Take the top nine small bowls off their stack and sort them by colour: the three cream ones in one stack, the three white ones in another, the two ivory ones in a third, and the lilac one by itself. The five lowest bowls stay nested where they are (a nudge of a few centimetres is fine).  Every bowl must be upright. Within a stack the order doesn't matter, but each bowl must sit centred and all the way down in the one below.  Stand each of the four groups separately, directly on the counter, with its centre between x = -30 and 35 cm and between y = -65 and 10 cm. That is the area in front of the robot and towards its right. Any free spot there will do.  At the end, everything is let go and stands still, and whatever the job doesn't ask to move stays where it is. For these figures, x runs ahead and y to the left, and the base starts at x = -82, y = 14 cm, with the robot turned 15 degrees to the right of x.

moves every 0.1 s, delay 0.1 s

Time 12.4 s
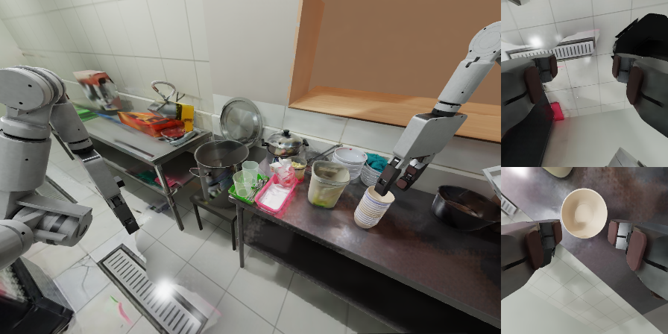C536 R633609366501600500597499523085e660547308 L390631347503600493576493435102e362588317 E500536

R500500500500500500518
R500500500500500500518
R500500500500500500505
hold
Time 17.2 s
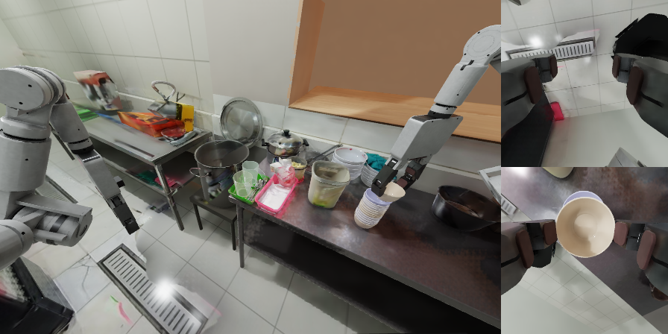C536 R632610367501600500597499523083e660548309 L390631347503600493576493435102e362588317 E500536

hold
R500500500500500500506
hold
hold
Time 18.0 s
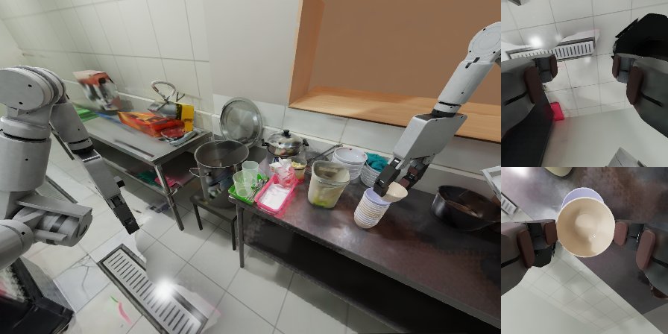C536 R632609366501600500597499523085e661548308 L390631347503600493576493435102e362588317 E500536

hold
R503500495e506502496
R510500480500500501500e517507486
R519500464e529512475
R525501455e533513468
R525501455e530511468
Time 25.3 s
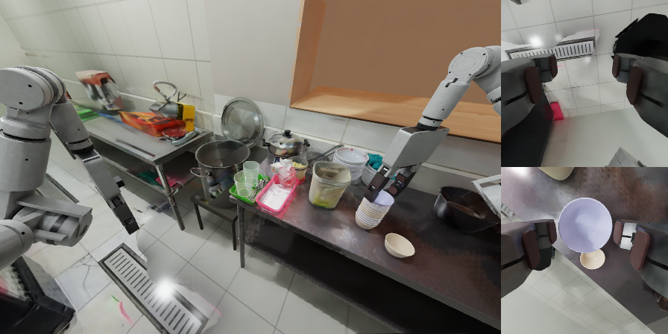C536 R631621370500600500597500523101e661554309 L390631347503600493576493435102e362588317 E500536

R501510500
R500505500500500499481
R500502500500500499481
R500501499500500500505
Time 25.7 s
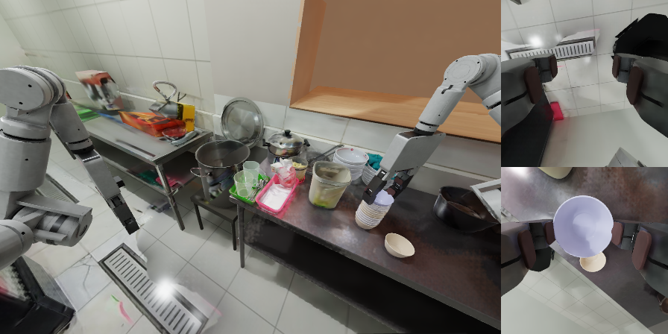C536 R631624370500600500597500523084e662557309 L390631347503600493576493435102e362588317 E500536

hold
R500500500500500500507
hold
hold
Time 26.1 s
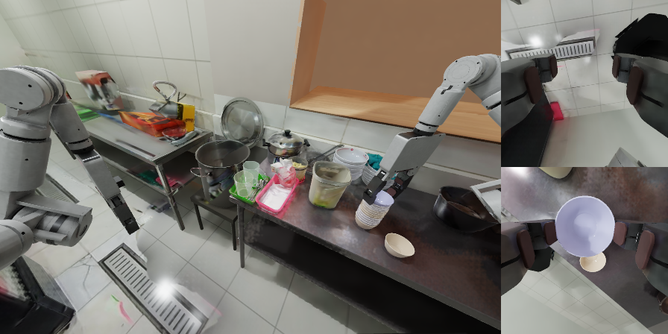C536 R631624370500600501597500523083e662557309 L390631347503600493576493435102e362588317 E500536

R500500500500500500506
hold
R500500500500500500506
hold
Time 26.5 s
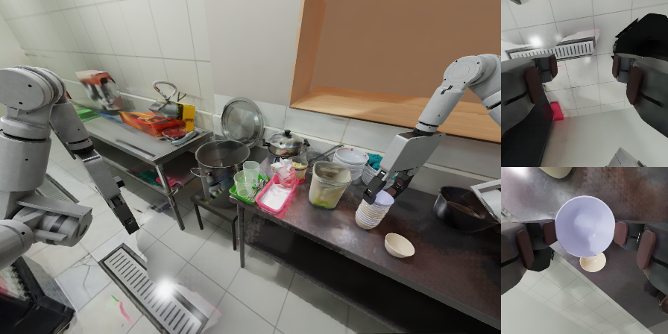C536 R631624370500600501597500523083e662557309 L390631347503600493576493435102e362588317 E500536

hold
R500494500500500500505
R500488500
R500486501
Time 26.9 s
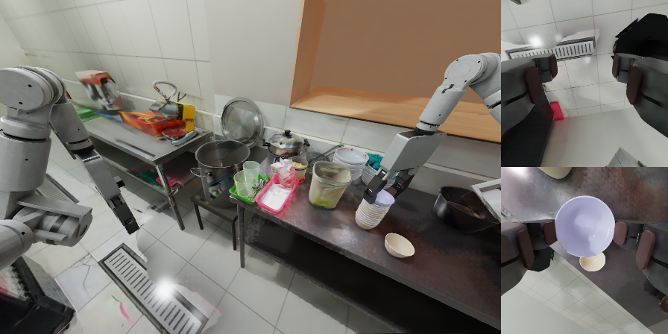C536 R631623370500600501597500522083e662556309 L390631347503600493576493435102e362588317 E500536

R500488501
R500488498
R500487496
R501489497
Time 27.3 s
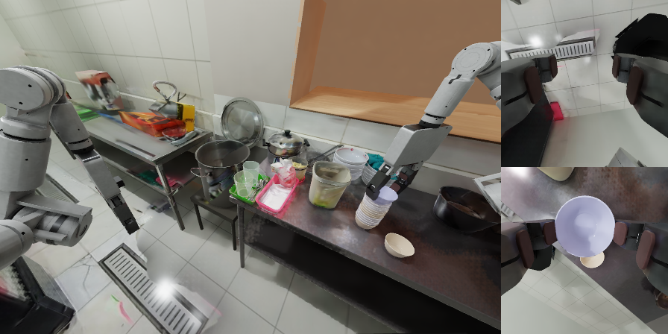C536 R631617369500600501597500522083e661553309 L390631347503600493576493435102e362588317 E500536

R502490496
R504490493
R505490491
R505490492
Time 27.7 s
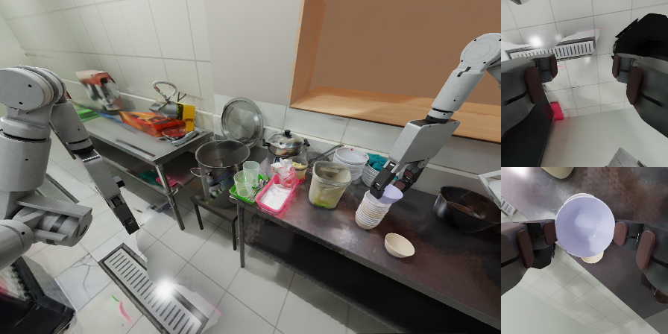C536 R632613367500600500597500523083e661550308 L390631347503600493576493435102e362588317 E500536

R503494496
hold
hold
hold
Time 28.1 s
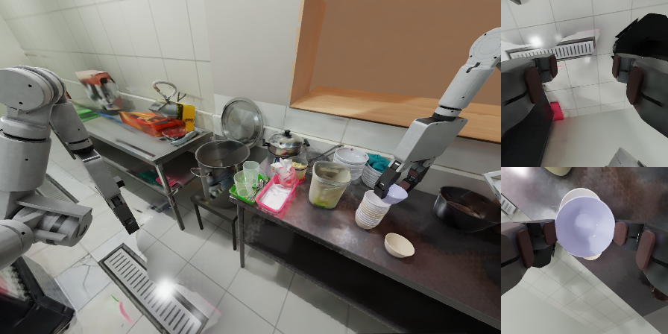C536 R633611365500600500597499523083e663550306 L390631347503600493576493435102e362588317 E500536

R516503493e511503491
R551508476e534508468
R575510461e548508449
R562506465e537504456
R530502482e516501479
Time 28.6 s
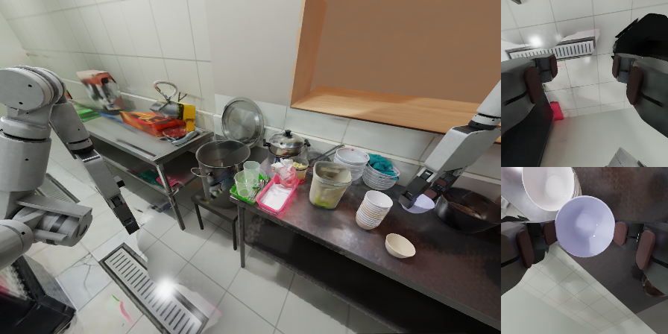C536 R655613354500600500597500523083e675552295 L390631347503600493575493435102e362588317 E500536

R507501495
R500500500
hold
hold
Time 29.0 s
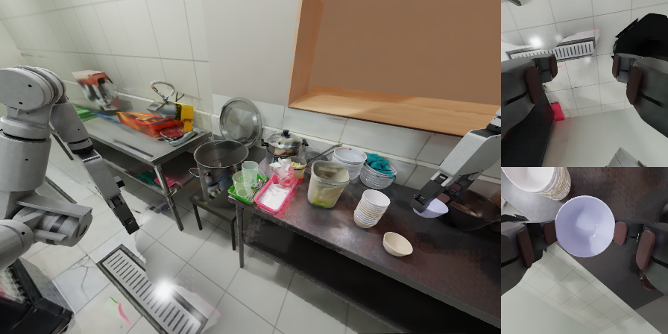C536 R659614352500600501597500522083e678552290 L390631347503600493576493435102e362588317 E500536

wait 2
R503504500e502500497
R511514500500499500500e508500488
R523527497500498500500e515499476
R532538492499498500500e520497466
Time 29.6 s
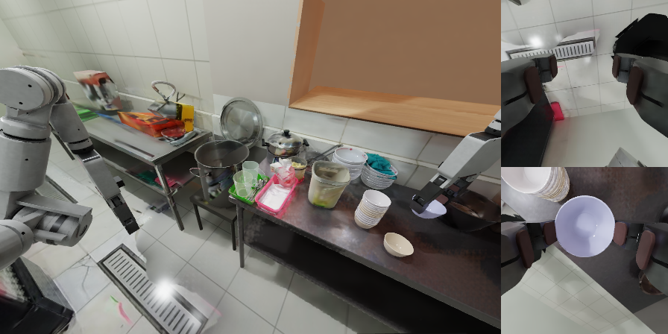C536 R661618353500600501597500524083e681552286 L390631346503600493576493435102e362588317 E500536

R539546486499498500500e521493459
R544551479e520490453
R548552473e517486452
R548550466498502499500e512483455
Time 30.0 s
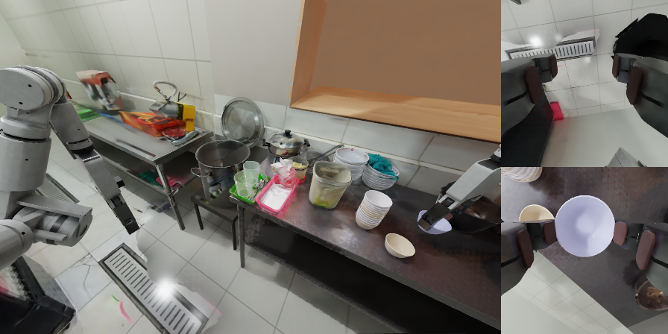C536 R677637348499600502596500528083e689549269 L390631347503600493575493435102e362588317 E500536

R546543462498503500500e508481458
R542534465499504499500e504482464
R534524470500504499500e502484472
R520514480e501490483
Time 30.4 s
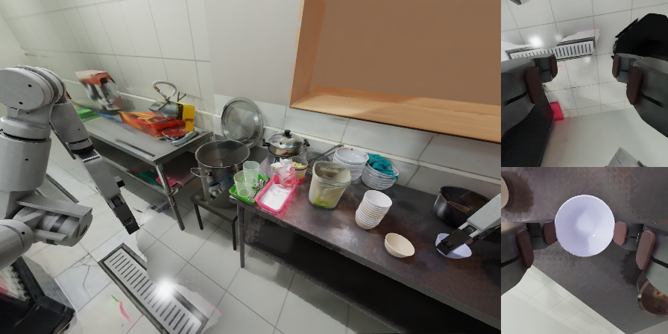C536 R695654334500600501597500524083e692542253 L390631347503600493575493435102e362588317 E500536

R509505491e500497494
R503501497
hold
hold
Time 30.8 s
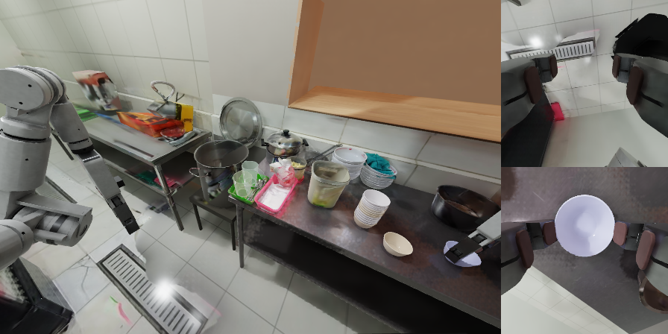C536 R699657330500600500597500523083e693540249 L390631347503600493575493435102e362588317 E500536

hold
R501503498
R502506497
R502504497
R501501499500501499523
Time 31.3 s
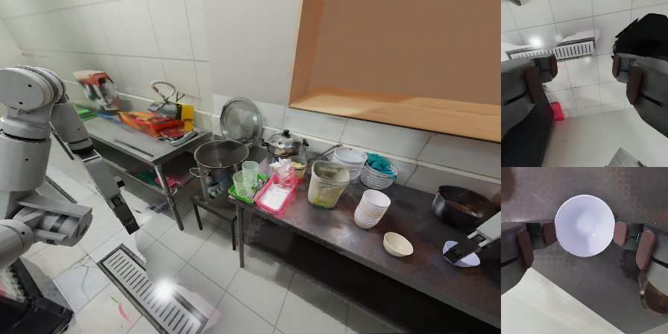C536 R699658331500600501597500523083e693539249 L390631347503600493575493435102e362588317 E500536

R500500500500501499521
R500500499499500500505
hold
hold
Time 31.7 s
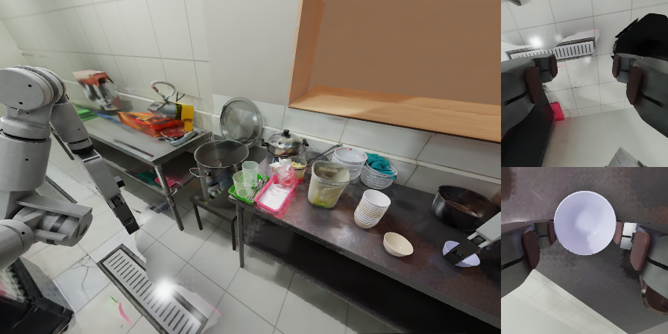C536 R699658330500600500597500523101e693539249 L390631347503600493575493435102e362588317 E500536

hold
R500494501
R500488502
R500486503
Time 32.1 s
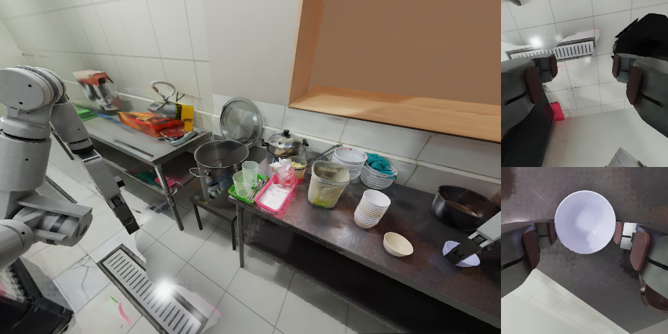C536 R699657329500600499597500523101e693540249 L390631347503600493575493435102e362588317 E500536

R500486502
R500487502
R500493502
hold
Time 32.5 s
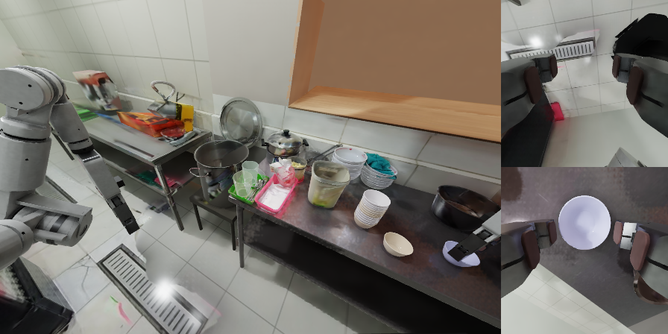C536 R699651330500600500597500523101e693540250 L390631347503600493575493435102e362588317 E500536

hold
hold
R494497504e500502503
R480489518500498501500e499509516
R462479533500497501500e497518534
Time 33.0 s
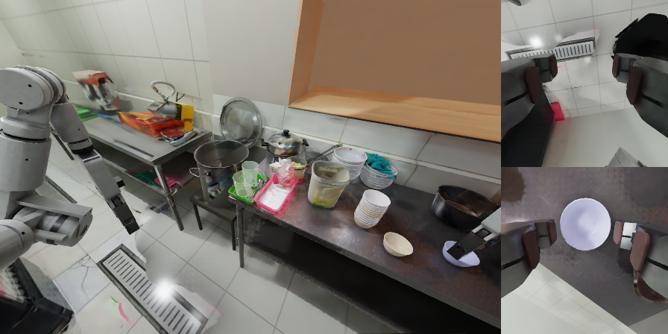C536 R697650332500600499597500523101e692542253 L390631347503600493575493435102e362588317 E500536

R449468543501497500500e492523549
R439458547501497500500e485523559
R436452543e477519565
R434449537502500500500e470515563
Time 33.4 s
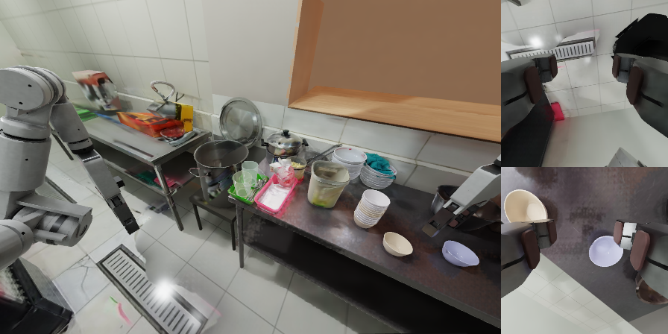C536 R676635347501600499597500525101e687550273 L390631347503600493576493435102e362588317 E500536

R440453527502501500500e469509555
R454464516501501501500e472504541
R471478509e482502525
R487492505e493501509
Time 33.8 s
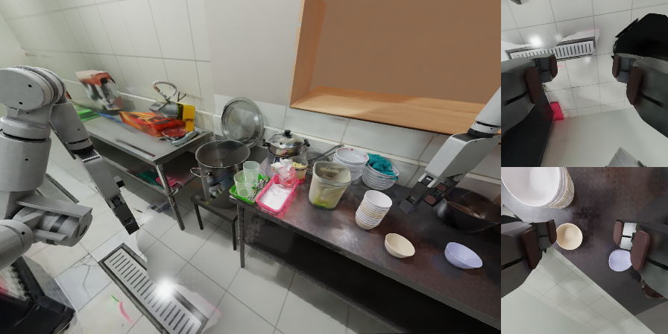C536 R654618356501600500597499524101e676553293 L390631346503600493576493435102e362588317 E500536

R497498501
hold
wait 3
R487502509e492501509
R457507528e474502530
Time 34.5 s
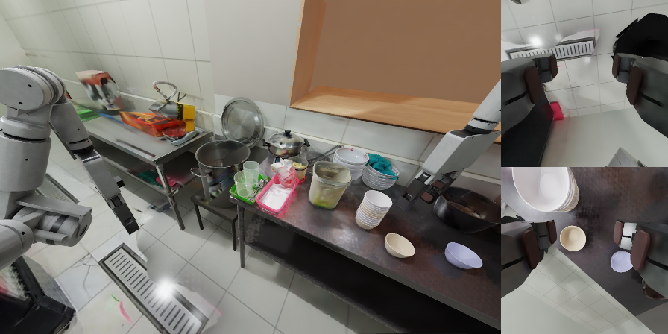C536 R652617357500600500597500523101e673553297 L390631347503600493575493435102e362588317 E500536

R433508538e459501542
R443506529e464500534
R472502513e482501515
R494500503
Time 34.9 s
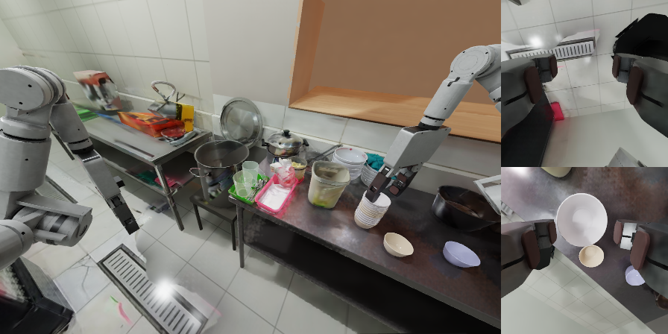C536 R630619370500600500597500524101e661554309 L389631346503600493576493435102e362588317 E500536

hold
hold
hold
hold
